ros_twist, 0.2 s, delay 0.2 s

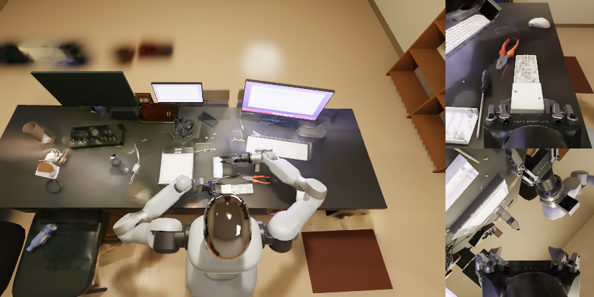R 463 6 185, -5 100 -1, -67 -3 74, 85. L 321 -17 40, 7 -82 -57, -100 -8 -1, 60. Camera -92 27 1413, 46 -3 -89, -2 -100 2

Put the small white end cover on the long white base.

right_twist: {linear: {x: 0.000, y: 0.000, z: 0.000}, angular: {x: 0.00, y: 0.00, z: 0.00}}
right_gripper: {position: 0.086}
left_twist: {linear: {x: -0.001, y: 0.006, z: -0.025}, angular: {x: 0.00, y: 0.00, z: 0.00}}
left_gripper: {position: 0.046}
